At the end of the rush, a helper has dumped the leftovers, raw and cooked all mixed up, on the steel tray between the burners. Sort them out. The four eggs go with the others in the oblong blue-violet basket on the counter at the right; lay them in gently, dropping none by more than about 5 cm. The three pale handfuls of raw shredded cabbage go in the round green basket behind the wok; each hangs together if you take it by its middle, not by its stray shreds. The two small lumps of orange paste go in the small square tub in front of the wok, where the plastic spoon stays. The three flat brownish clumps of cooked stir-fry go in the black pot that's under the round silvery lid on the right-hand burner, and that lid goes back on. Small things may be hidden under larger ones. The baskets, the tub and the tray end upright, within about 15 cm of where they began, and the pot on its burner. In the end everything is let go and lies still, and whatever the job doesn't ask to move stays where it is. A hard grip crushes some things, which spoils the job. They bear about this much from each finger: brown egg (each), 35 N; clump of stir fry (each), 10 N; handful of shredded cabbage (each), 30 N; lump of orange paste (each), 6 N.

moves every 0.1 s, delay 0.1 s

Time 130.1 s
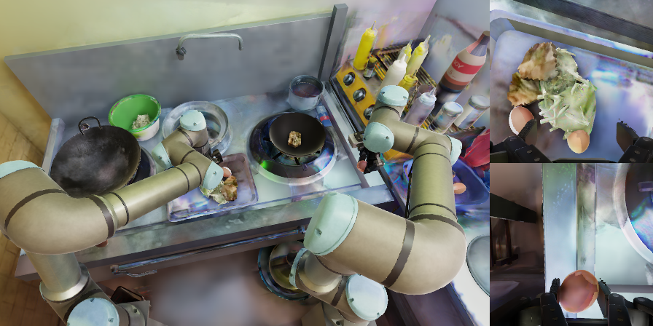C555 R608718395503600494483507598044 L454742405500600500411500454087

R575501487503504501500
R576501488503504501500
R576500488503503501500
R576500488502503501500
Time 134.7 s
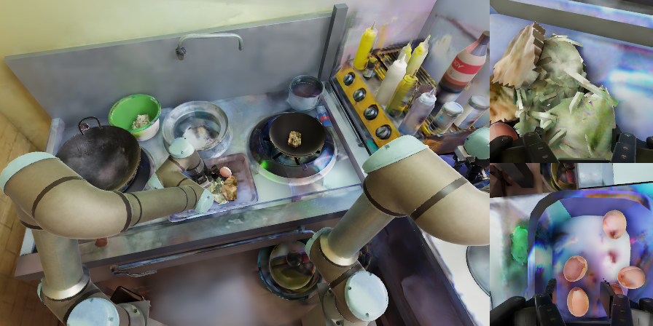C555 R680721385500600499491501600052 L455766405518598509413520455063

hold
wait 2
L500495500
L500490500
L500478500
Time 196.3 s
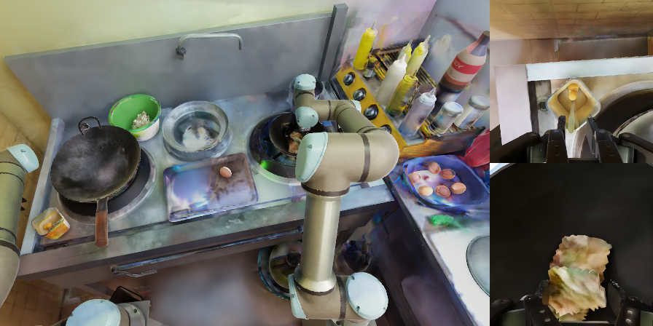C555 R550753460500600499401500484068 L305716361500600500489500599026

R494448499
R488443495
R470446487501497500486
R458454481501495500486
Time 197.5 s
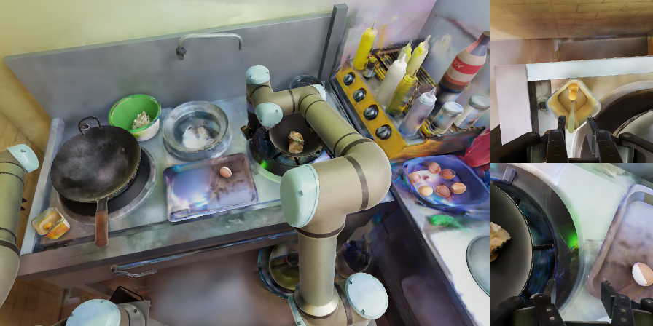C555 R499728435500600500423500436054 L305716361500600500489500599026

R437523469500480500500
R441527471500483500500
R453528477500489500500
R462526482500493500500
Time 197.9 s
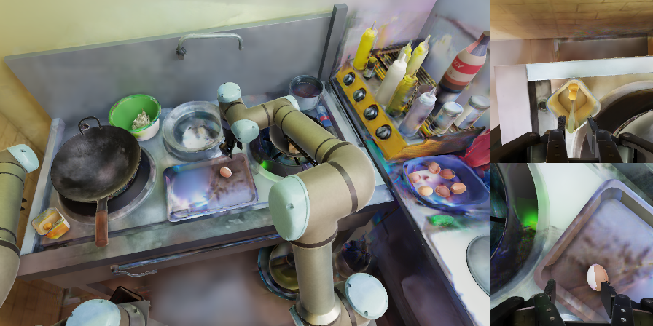C555 R478737424500600500439500420054 L305716361500600500489500599026

R476519489
R484513492
R493505496
R497502498
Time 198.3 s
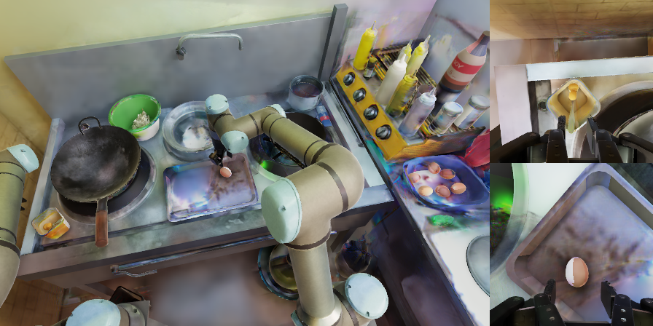C555 R472742420500600500441500419054 L305716361500600500489500599026

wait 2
R499504500
R499508500500499500500
R500520500500496500500
R500528500500493500500
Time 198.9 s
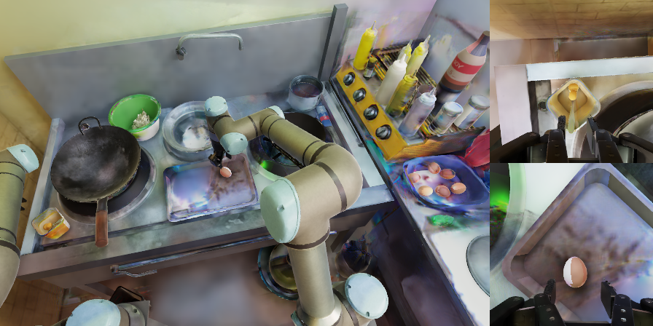C555 R472745420500600500442500418054 L305716361500600500489500599026

R501538500500493500500
R501542500500495500500
R501538500
R501530500
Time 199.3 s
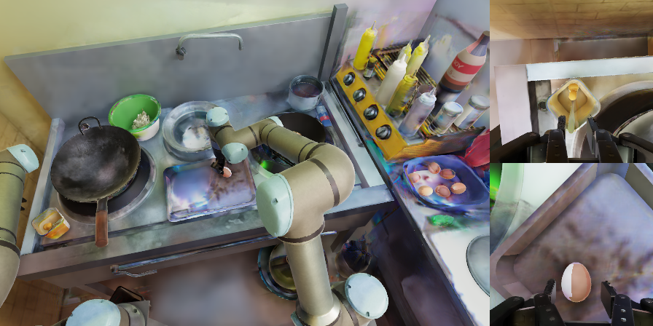C555 R472759420500600500448500415054 L305716361500600500489500599026

R500519501
R501514500
R500507500
R501503500
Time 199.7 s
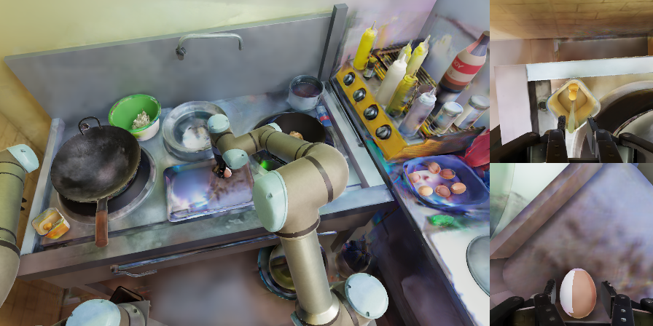C555 R472764420500600500448500415054 L305716361500600500489500599026

hold
hold
hold
R500500500500500500485
R500500500500500500485
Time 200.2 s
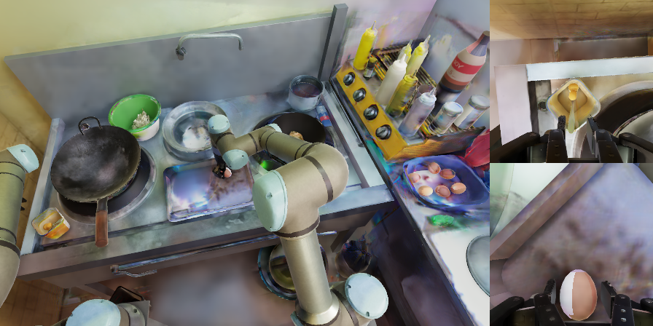C555 R472764421500600500448500415053 L305716361500600500489500599026

R500500500500500500486
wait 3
R500495500
R500490500
R500478500
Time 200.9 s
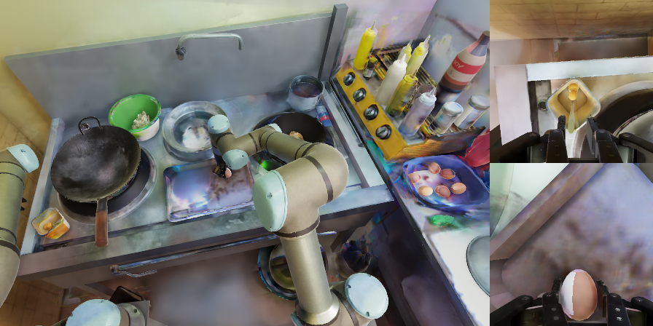C555 R472764420501600499448499415041 L305716361500600500489500599026

R499468502
R499470501
R499477501
R499488501
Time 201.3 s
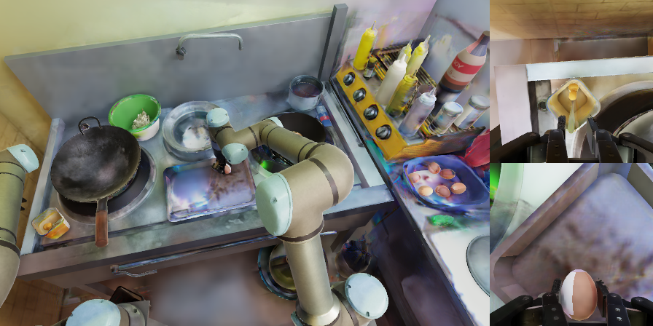C555 R472755420501600499448500415041 L305716361500600500489500599026

R499492501
R499497501
R500497501
R500497501
R499497501
R499498501
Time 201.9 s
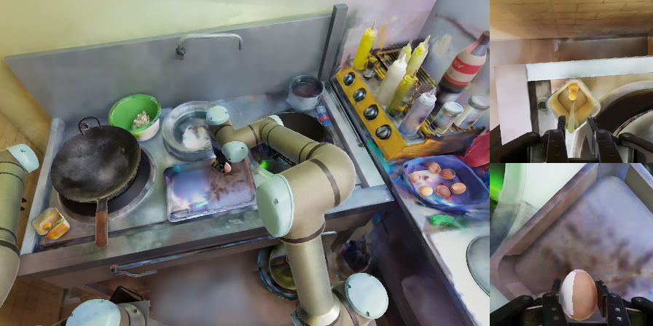C555 R472754420500600499448500415041 L305716361500600500489500599026

hold
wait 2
R500494500
R500488500
R500473500
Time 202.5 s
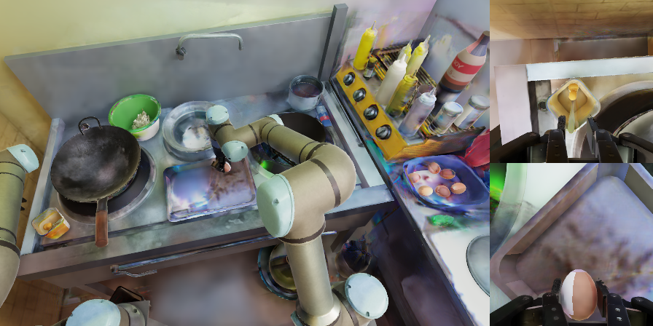C555 R472752421500600500448500415041 L305716361500600500489500599026

R500462500
R506446499500504500500
R512438498500507500500
R530440496501512500500
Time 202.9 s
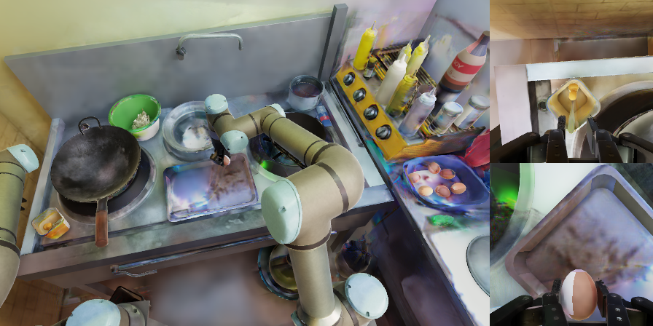C555 R474735420500600499445500417041 L305716361500600500489500599026

R544448495501513500500
R563466492500518500500
R572477491499521500500
R579492489499526500500
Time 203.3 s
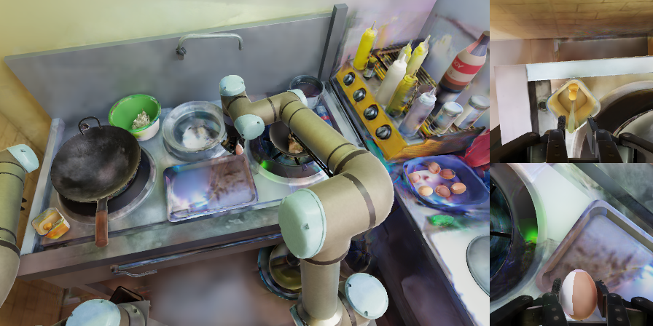C555 R493720418500600500429500430041 L305716361500600500489500599026

R579496489500528500500
R579501489500531500500
R579500490500532500500
R580501489500534500500
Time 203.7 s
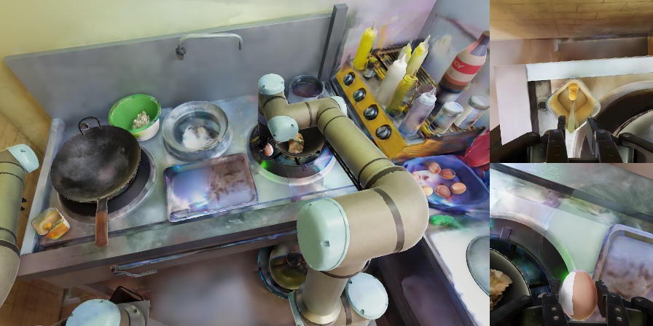C555 R522718415500600500408500461041 L305716361500600500489500599026

R580501489500535500500
R580501489500537500500
R580501490500538500500
R579501489500538500500
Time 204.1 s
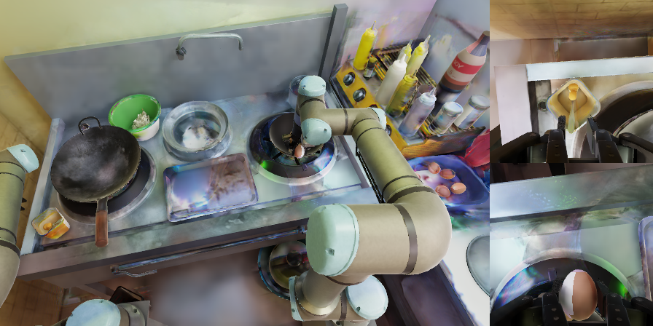C555 R551718412500600500400500506041 L305716361500600500489500599026

R579502489500538500500
R579502489500538500500
R580502489500538500500
R580501489500537500500
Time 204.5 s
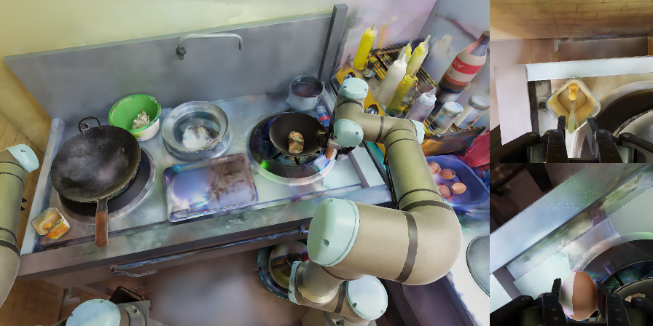C555 R580718409500600500414500551041 L305716361500600500489500599026

R580501488500536500500
R580501488499534500500
R580501489499533500500
R580501490499530500500
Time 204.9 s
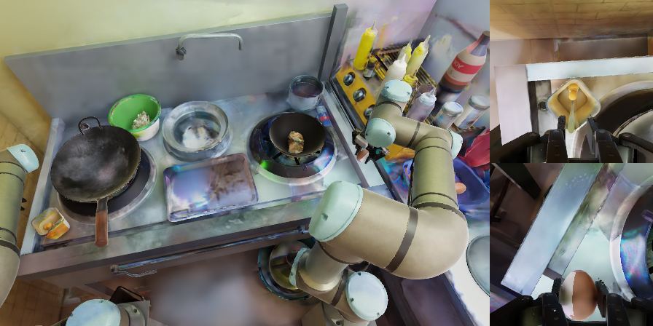C555 R609718406500600500444500583041 L305716361500600500489500599026

R579502489500528500500
R580502489500525500500
R580502489500523500500
R580505490500519500500
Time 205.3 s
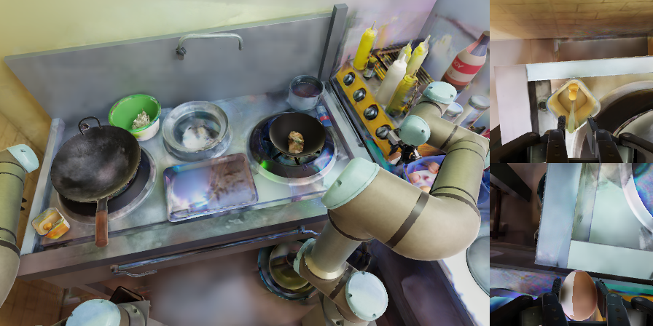C555 R638718403500600500474500597041 L305716361500600500489500599026

R579508489500516501500
R573520490500511501500
R566529491500507500500
R546544494
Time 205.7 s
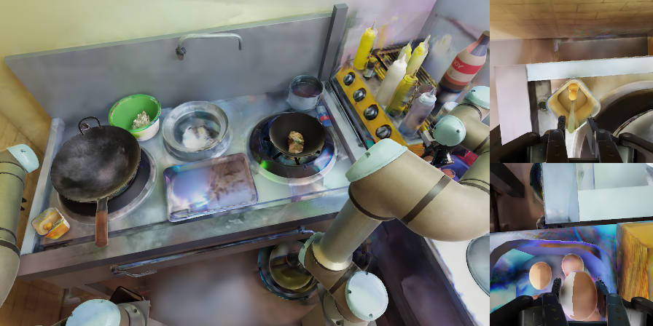C555 R665724400500600500490500600041 L305716361500600500489500599026

R532551496
R513550498
R506543498
R499530499
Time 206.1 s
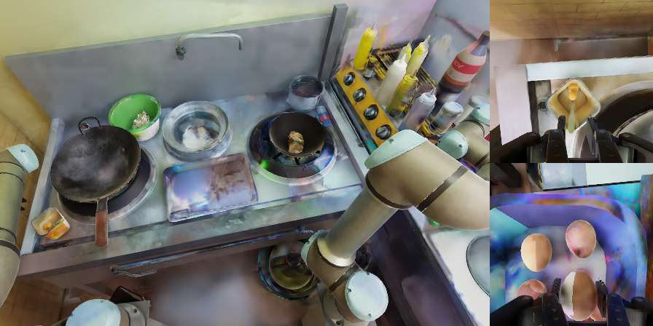C555 R673740400501600500491500600041 L305716361500600500489500599026

R499522499
R499511499
R500506499
R500503499
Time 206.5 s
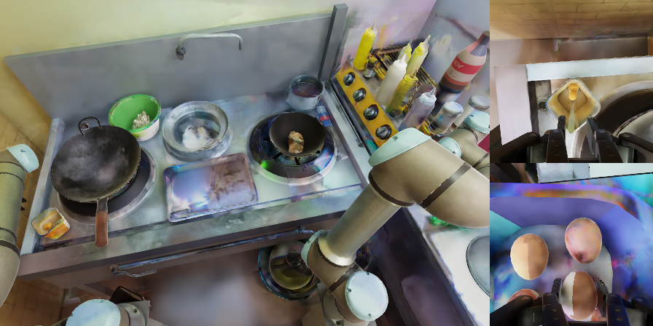C555 R673744400501600500491500600041 L305716361500600500489500599026

R500503499
R500503499
R500503499
R500502499
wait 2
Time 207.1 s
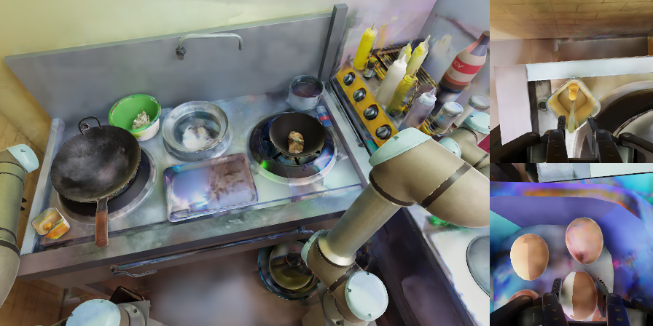C555 R673745399500600500491500600041 L305716361500600500489500599026

hold
R500500500500500500507
R500500500500500500507
R500500500500500500507
hold
R500495500
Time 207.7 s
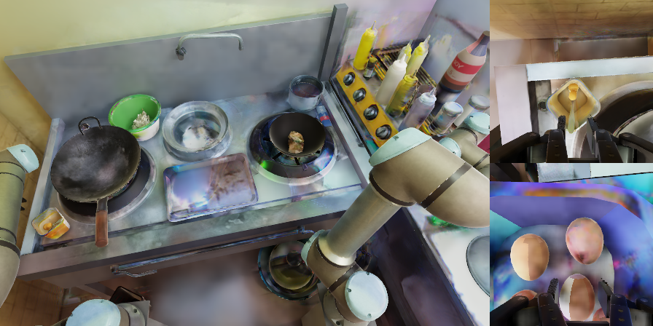C555 R673745399500600500491500600048 L305716361500600500489500599026

R500490500
R500474500
R501462501
R504448493
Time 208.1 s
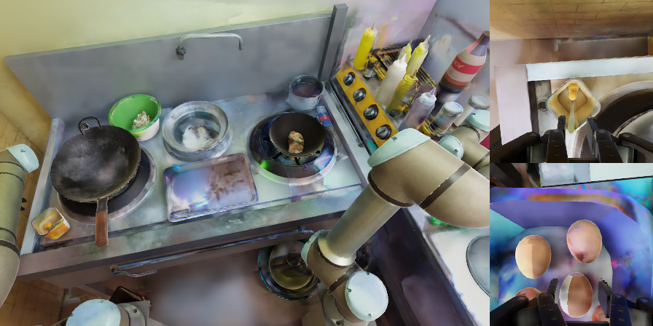C555 R672738399500600500491500600048 L305716361500600500489500599026

R506444486
R513447468500498500514
R518456456500497500514
R525471439500493500513
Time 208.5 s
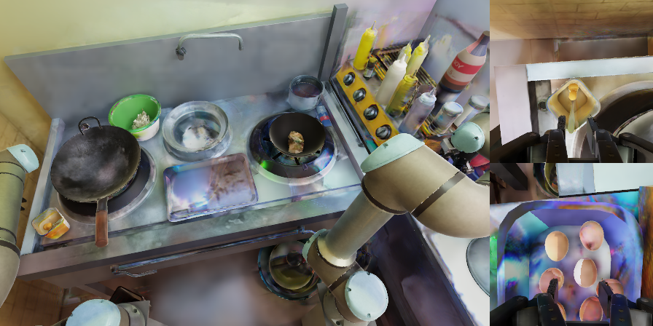C555 R677721390499600499489501599060 L305716361500600500489500599026

R527480434501490499500
R528492428500486500500
R527496429500484500500
R527499428500483500500
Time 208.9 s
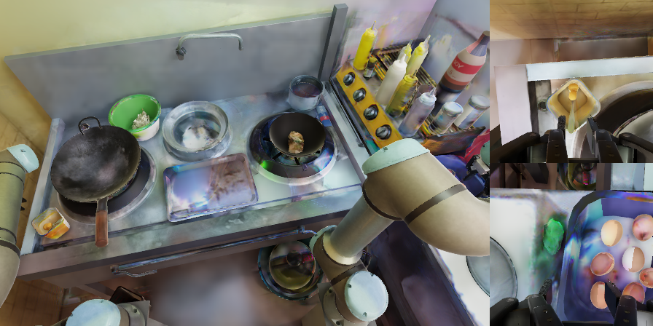C555 R687717365499600499474500597062 L305716361500600500489500599026

R527499428500482500500
R528500428500483500500
R528502428500484500500
R526504431501487500500
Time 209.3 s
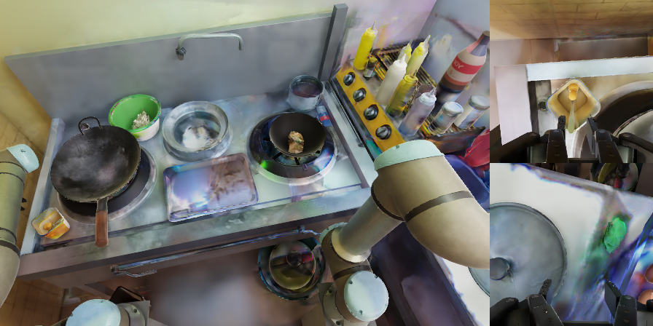C555 R698717339499600499454500589062 L305716361500600500489500599026

R526505434501489499500
R522507445500493500500
R518508454500496500500
R511505471
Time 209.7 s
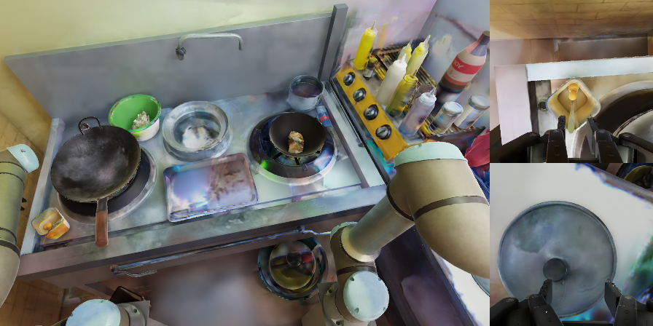C555 R707720318499600500445500583062 L305716361500600500489500599026

R509502480
R504500492
R503500497
hold
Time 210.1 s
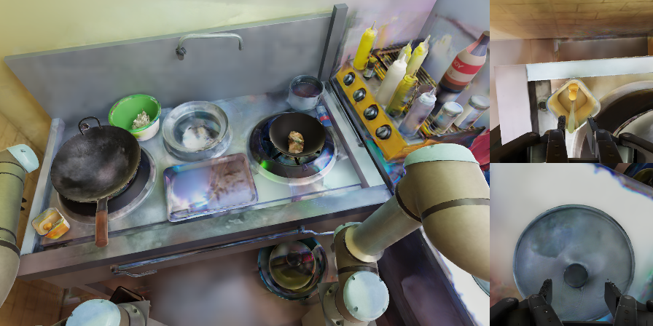C555 R709720313499600500444500583062 L305716361500600500489500599026

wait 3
R500504501
R500510501
R500525501
R500536501
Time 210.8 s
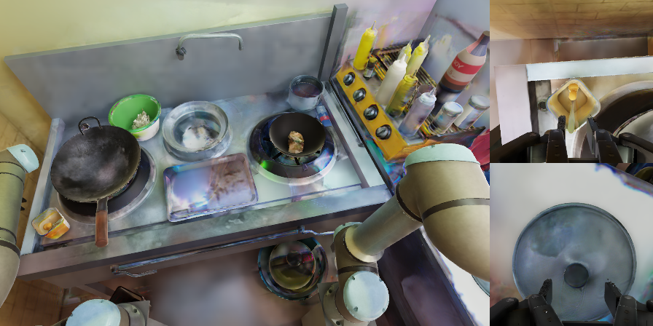C555 R709723313500600500444500583062 L305716361500600500489500599026

R500541501
R499539501
R499529501
R499520501
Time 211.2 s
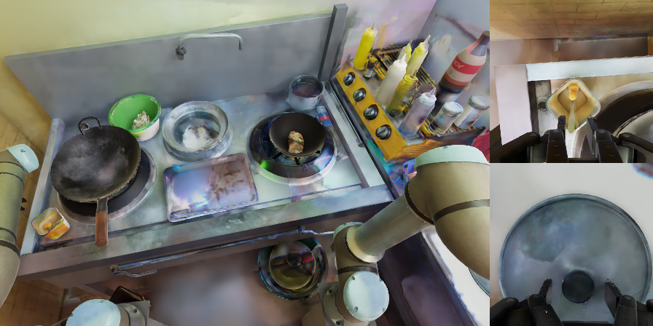C555 R709737314500600500444500583062 L305716361500600500489500599026

R500509500
R499504500
hold
hold
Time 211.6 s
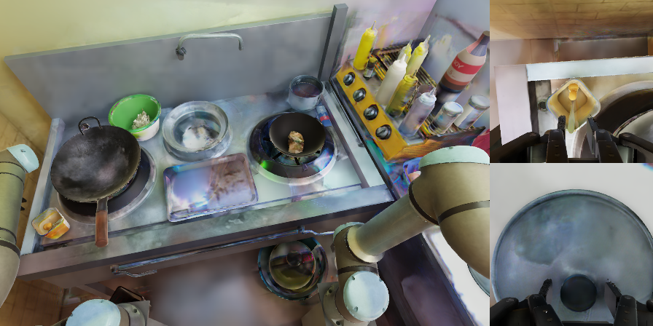C555 R710739314500600500444500583062 L305716361500600500489500599026

R499501500500500500475
R499501499500500500475
R499501499500500500476
R499500499500500500492
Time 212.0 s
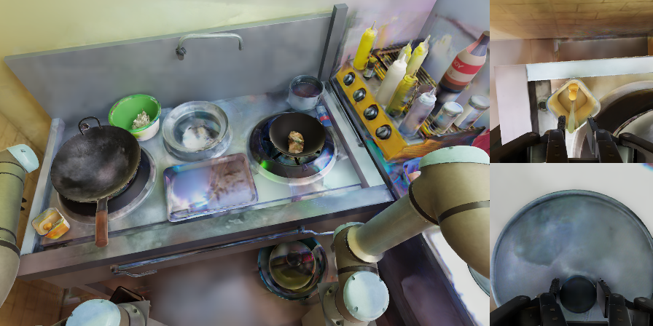C555 R709739314500600500444500583041 L305716361500600500489500599026

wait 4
R500497500
R500493500
R501486500
R502479500
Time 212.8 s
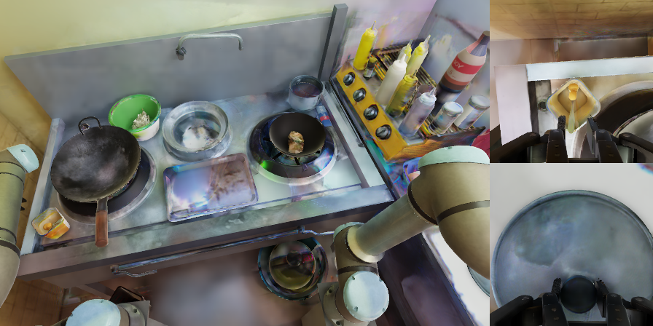C555 R709738314499600500444499583041 L305716361500600500489500599026

R501466501
R500456501
R492447509
R485445517500499499490
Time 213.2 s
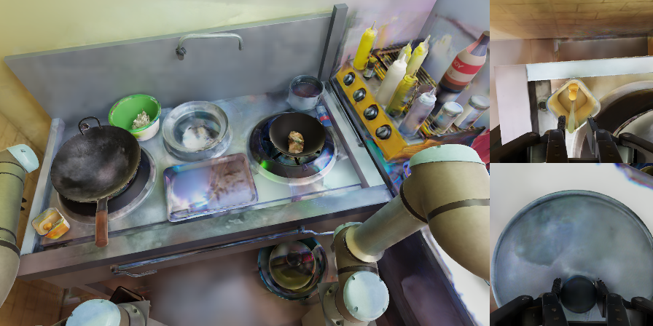C555 R708724314499600500444499583041 L305716361500600500489500599026

R469452532500498499490
R461461540500497499490
R450478550500496500490
R447487552500496500490
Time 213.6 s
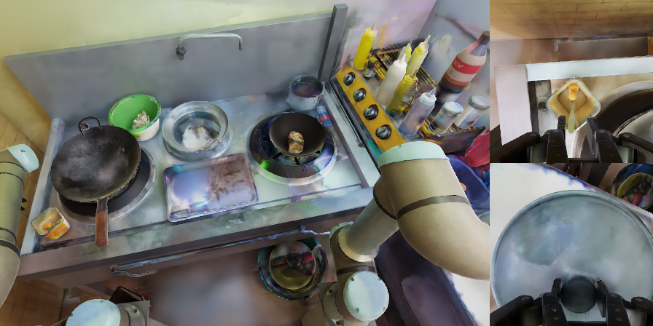C555 R694710327500600500442500581041 L305716361500600500489500599026

R444496554500495500490
R445497554500494499490
R445500554500493500490
R445500554500493500490
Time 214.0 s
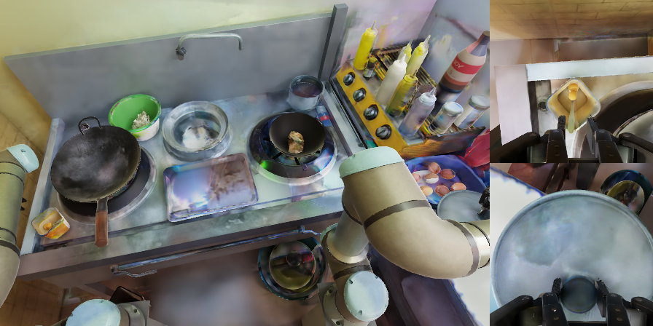C555 R674709346500600500436500577041 L305716361500600500489500599026

R444500554499492500490
R444499554500492499490
R444499554500491499490
R445499554500491500490
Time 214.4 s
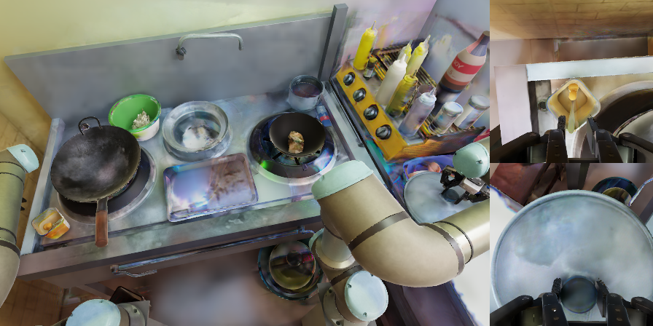C555 R653709365500600500429500570041 L305716361500600500489500599026

R445499554500491500490
R445499554500491500490
R445499554500491499490
R445499555500490500490
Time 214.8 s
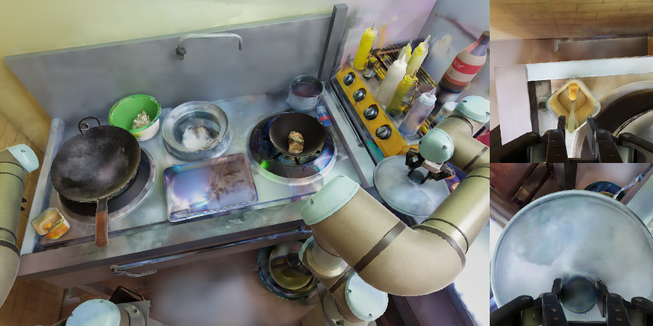C555 R632709384500600500421500562041 L305716361500600500489500599026

R445499555500491500490
R445499555500491500490
R445499555500491499490
R445499555501491499490
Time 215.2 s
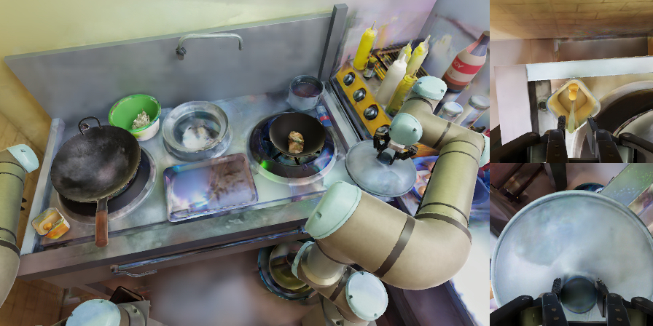C555 R611709403500600499415500552041 L305716361500600500489500599026

R445500555501492500490
R445500555500493500490
R445500556500493500490
R444499555500493500490
